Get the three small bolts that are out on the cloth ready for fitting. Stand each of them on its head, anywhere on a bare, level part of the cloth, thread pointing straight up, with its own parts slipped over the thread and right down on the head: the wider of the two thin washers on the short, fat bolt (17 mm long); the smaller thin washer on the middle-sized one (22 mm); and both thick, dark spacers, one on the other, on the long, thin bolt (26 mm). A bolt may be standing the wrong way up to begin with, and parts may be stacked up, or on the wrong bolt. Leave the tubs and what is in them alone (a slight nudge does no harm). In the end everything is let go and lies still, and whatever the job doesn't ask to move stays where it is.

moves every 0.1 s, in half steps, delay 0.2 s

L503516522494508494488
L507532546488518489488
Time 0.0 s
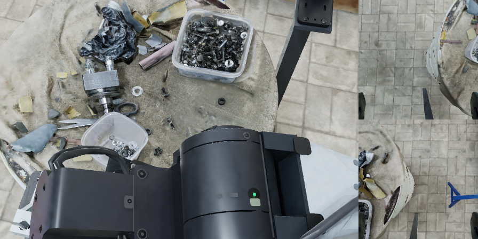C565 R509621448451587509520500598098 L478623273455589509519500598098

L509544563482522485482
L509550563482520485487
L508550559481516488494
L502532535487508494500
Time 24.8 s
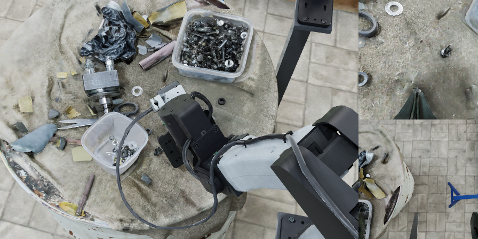C565 R509621448451587509520500598098 L499696342479577560582481554003

L494434538498490475497
L497440539496488476497
L500448538495488474497
L504458535493488473497
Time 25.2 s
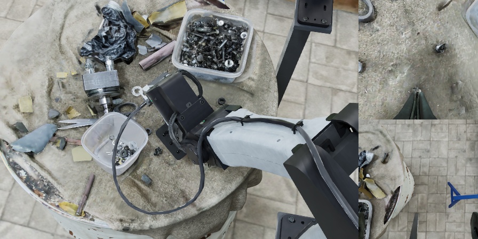C565 R509621448451587509520500598098 L501692343488586550575474561003

L505464532490486472497
L504466535488486472497
L504466535488486472497
L504468535488484472497
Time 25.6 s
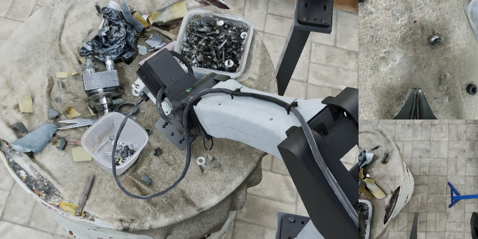C565 R509621448451587509520500598098 L504691343502593536564471571003

L505470534486484473497
L507472533485484474497
L507474533485484474497
L505476534485484475497
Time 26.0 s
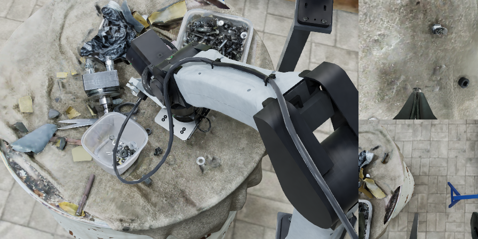C565 R509621448451587509520500598098 L506690343517596521553473581003

L505478534483482476497
L509480531481482477497
L509482531480482477497
L506484530480482477497
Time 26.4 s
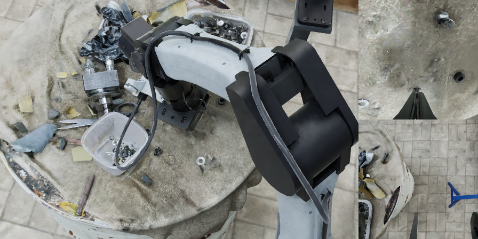C565 R509621448451587509520500598098 L509690343531595506542481589003

L506488530478482478497
L505492528478484478497
L505496528476484479497
L504504524487488486497
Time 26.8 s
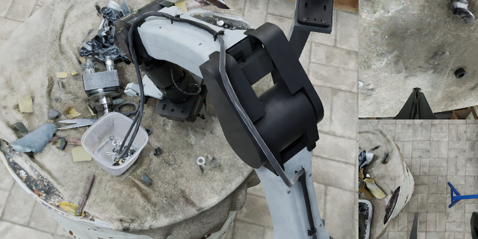C565 R509621448451587509520500598098 L511690343544589491532493594003

L503510520496492493497
L505506515501494497497
L505504515503496497497
L506508513
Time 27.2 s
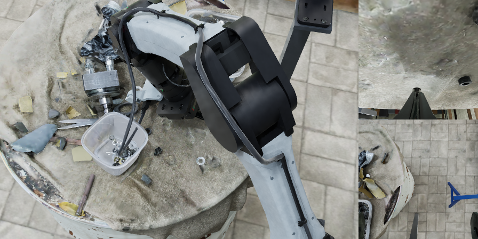C565 R509621448451587509520500598098 L512693343551585484528501596003

L508512510501498497497
L511514507501498496497
L512514504498498494497
L510510505
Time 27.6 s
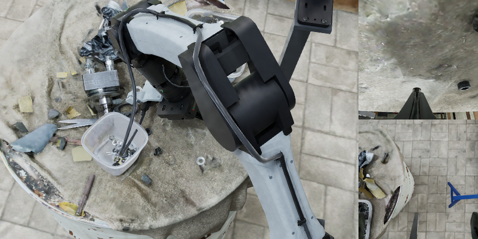C565 R509621448451587509520500598098 L512694344551585485527501596003

L506504506
L507500508
L507498508
L507498508
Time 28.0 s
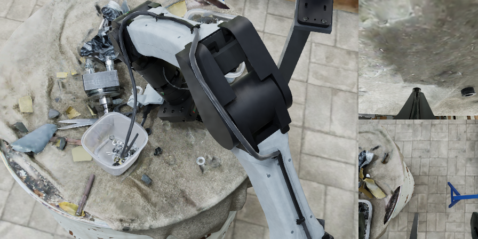C565 R509621448451587509520500598098 L513695343552584483527502596003

L507498508
L505500509
L504500505
L501500504
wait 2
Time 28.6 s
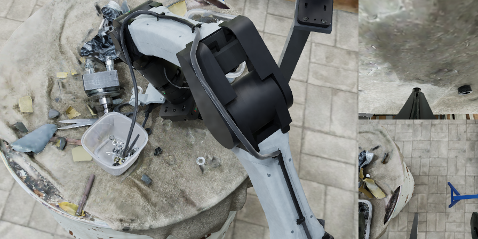C565 R509621448451587509520500598098 L513695344553583484527501596003

hold
L500504500
L501508497
L503512497
L502512495
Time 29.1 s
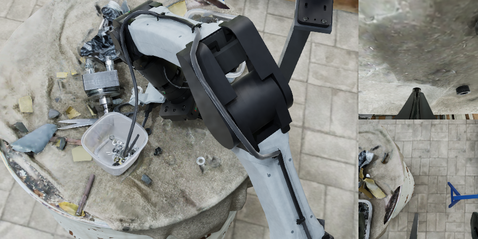C565 R509621448451587509520500598098 L513696345553584485527500596003

L502508495
L501504497
L503504497
L503504497
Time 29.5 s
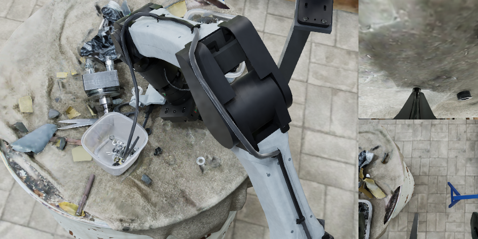C565 R509621448451587509520500598098 L514697344553584485526500596003

L502504495
L502504495
L502502495
L502502495
L501504496
L501504496
L501502496
L501502496
L501502496
L501502497500500500528
L501502497500500500528
L499500498500500500517
L495496504
L495496504
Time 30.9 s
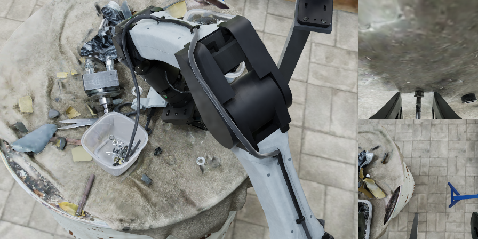C565 R509621448451587509520500598098 L514698344554583485526501596030

L495496504
L491484510504500505500
L485472518509500508500
L485462518510500509500
L487452517511500509500
L489444512511500509500
L488436515515500512500
L484412520517500513500
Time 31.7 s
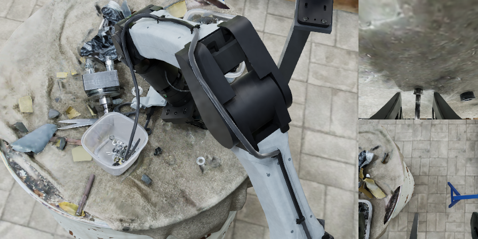C565 R509621448451587509520500598098 L514697344554583484526501596030

L484396520518500515500
L484386510522496520500
L488384496522492528500
L480388492516480533496
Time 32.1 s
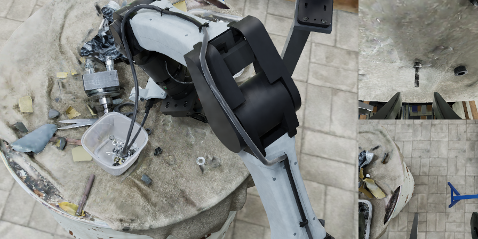C565 R509621448451587509520500598098 L514687345551585488526498596030

L474402486505470534500
L469428483494462532500
L464442481490456531500
L466458469484454529500
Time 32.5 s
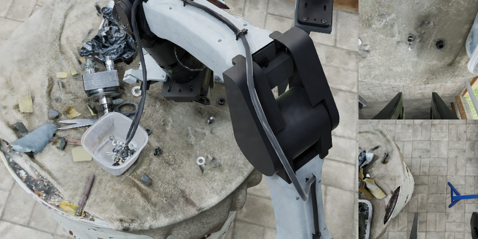C565 R509621448451587509520500598098 L512673345539592499516494599027

L469468460483454529500
L467472459490454531494
L464476457495454534494
L459474461500452536495
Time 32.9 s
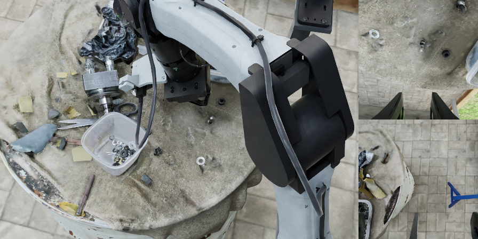C565 R509621448451587509520500598098 L509670341530595498496504600024

L459474461502452535500
L459476461504452535500
L459480461504452535500
L461484461505452534500
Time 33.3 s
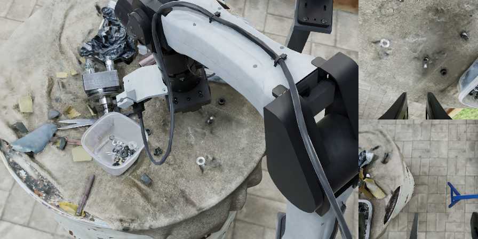C565 R509621448451587509520500598098 L504669338515599504474500596019

L461486461507452533500
L462488458509452531500
L460490459510452530500
L463496460510452530500
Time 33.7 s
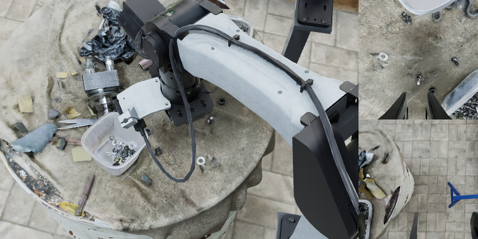C565 R509621448451587509520500598098 L499670334497599512452488587019

L465500459512452530500
L465506459514452529500
L465510459515452526500
L469522460517452526500
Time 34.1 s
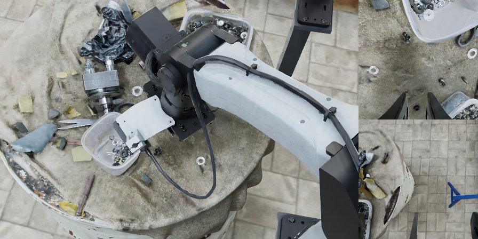C565 R509621448451587509520500598098 L496673332483597518438475575019

L472534463517452526500
L479548465513462521500
L483548468507470514500
L486542471503478509500
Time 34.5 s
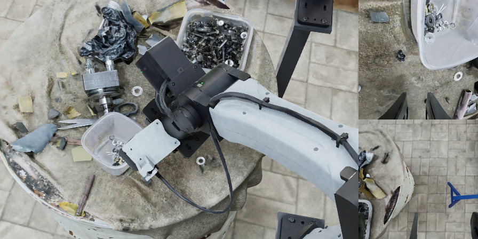C565 R509621448451587509520500598098 L492681329468592523428460557019

L486534477503482509500
L487526479500486506500
L490526478497490503500
L489522481498492505500
